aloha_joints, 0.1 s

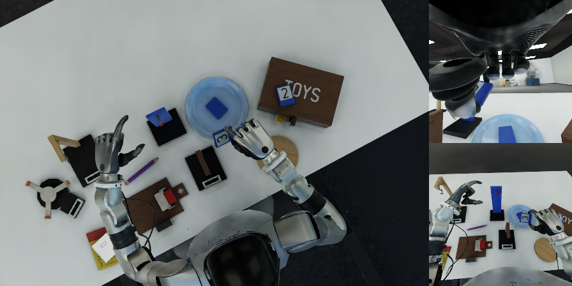R joints 21 -33 10 -39 -60 3 3, 259 -105 140, 51 48 -71, -77 -10 -63, 40, tips -8 -64 138, -8 -118 135, 5 -76 88, 19 -80 86, 30 -85 75. L joints -12 32 1 -1 14 -11 -18, 354 121 190, 30 -83 -46, 85 2 53, 71, tips -10 55 138, -11 142 132, 7 79 84, 22 81 85, 36 82 77. Camera 183 -22 1339, 6 -3 -100, -40 -92 0
[-0.207, 0.550, 0.012, -0.021, 0.250, -0.200, -0.314, 0.84, -0.010, 0.055, 0.138, -0.011, 0.142, 0.132, 0.007, 0.079, 0.084, 0.022, 0.081, 0.085, 0.036, 0.082, 0.077, 0.370, -0.577, 0.171, -0.687, -1.046, 0.060, 0.052, 0.48, -0.008, -0.064, 0.138, -0.008, -0.118, 0.135, 0.005, -0.076, 0.088, 0.019, -0.080, 0.086, 0.030, -0.085, 0.075]

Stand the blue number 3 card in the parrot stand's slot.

[-0.205, 0.583, 0.019, -0.094, 0.314, -0.236, -0.288, 0.81, -0.010, 0.055, 0.138, -0.011, 0.142, 0.132, 0.007, 0.079, 0.084, 0.022, 0.081, 0.085, 0.036, 0.082, 0.077, 0.277, -0.493, 0.200, -0.633, -1.080, 0.089, -0.022, 0.00, -0.008, -0.064, 0.138, -0.008, -0.118, 0.135, 0.005, -0.076, 0.088, 0.019, -0.080, 0.086, 0.030, -0.085, 0.075]
